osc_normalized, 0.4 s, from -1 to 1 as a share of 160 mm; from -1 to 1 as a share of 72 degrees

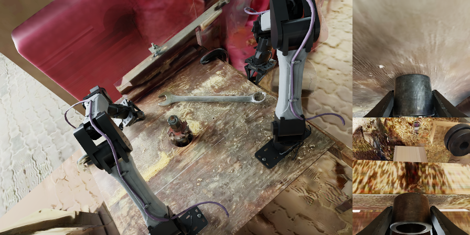R 277 -388 -9, -8 35 -93, -99 -10 5, 35. L 470 97 27, -2 -51 -86, 98 -17 8, 35. Camera -88 85 751, 51 -12 -85, -57 -78 -24

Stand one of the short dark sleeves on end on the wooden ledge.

[-0.001, 0.001, -0.034, 0.002, 0.002, -0.002, 1.00, -0.003, 0.001, 0.000, 0.003, 0.002, 0.002, 1.00]
